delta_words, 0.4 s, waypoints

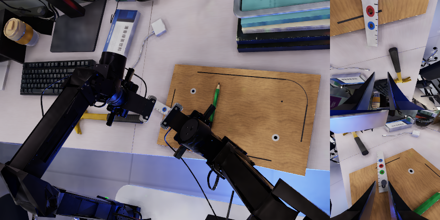R -306 779 181, -64 55 54, 65 1 76, 27. L -462 733 249, -23 96 12, -43 1 -90, 28. Camera 830, -41 88 25, 91 42 0

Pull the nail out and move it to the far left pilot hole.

R right 1 away 1 cw 1 open 1 L right 0 tipaway 0 close 1
